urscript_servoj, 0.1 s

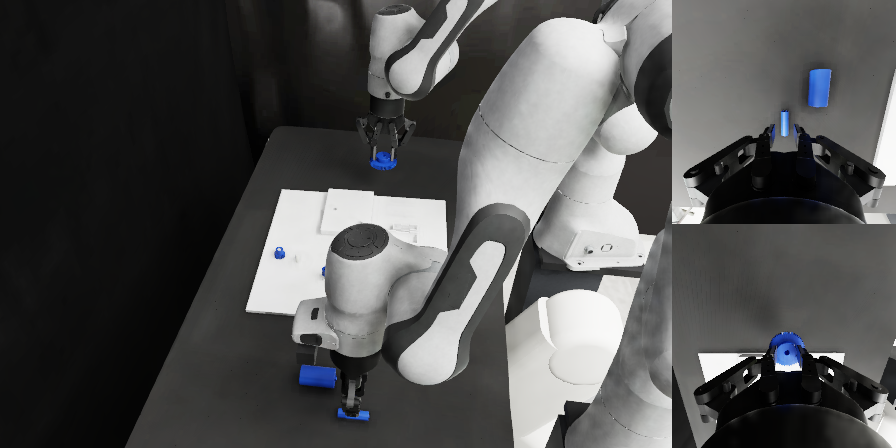R joints 4 2 -23 -150 4 152 20, 410 -393 101, 1 2 -100, -100 -4 -1, 31. L joints -14 6 11 -156 -4 162 -45, 400 237 56, 1 0 -100, 2 -100 0, 31. Camera 345 798 880, 11 -76 -64, -99 -15 0
servoj([0.0634, 0.0406, -0.4028, -2.6205, 0.0712, 2.6609, 0.3480]) # right
rq_move(161) # right
servoj([-0.2414, 0.1014, 0.1925, -2.7284, -0.0653, 2.8358, -0.7917]) # left
rq_move(163) # left

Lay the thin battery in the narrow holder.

servoj([0.1184, 0.0442, -0.3701, -2.6066, 0.0370, 2.6487, 0.4767]) # right
rq_move(255) # right
